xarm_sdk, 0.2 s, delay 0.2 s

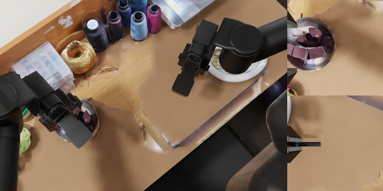R 312 -109 71, 0 0 -100, 91 42 0, 9. L 418 264 133, 0 0 -100, -9 100 0, 69. Camera 152 205 965, 21 -17 -96, -63 -78 0
right.set_servo_cartesian([312.1, -108.8, 70.8, 179.9, 0.0, 115.1])
right.set_gripper_position(69)
left.set_servo_cartesian([418.3, 263.8, 132.6, -180.0, -0.1, -174.9])
left.set_gripper_position(550)

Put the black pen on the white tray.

right.set_servo_cartesian([304.9, -170.5, 71.3, 179.9, 0.2, 98.5])
right.set_gripper_position(0)
left.set_servo_cartesian([418.3, 263.8, 132.4, -180.0, -0.1, -174.9])
left.set_gripper_position(554)
